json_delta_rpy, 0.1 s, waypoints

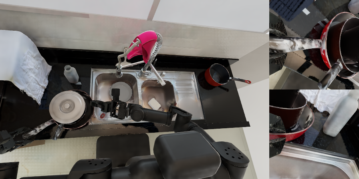R 371 287 47, 37 73 -58, 25 -68 -69, 12. L 191 613 52, 35 -51 -79, -84 -55 -2, 36. Camera 149 202 1004, 30 -21 -93, -6 -98 20

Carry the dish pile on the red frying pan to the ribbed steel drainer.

{"right": {"position": {"x": -7.6, "y": 6.5, "z": 0.0}, "rotation": {"roll": -0.5, "pitch": -0.2, "yaw": 0.9}, "grip": 0.00}, "left": {"position": {"x": -7.7, "y": 4.5, "z": -4.0}, "rotation": {"roll": 0.6, "pitch": 1.5, "yaw": 0.0}, "grip": 0.00}}
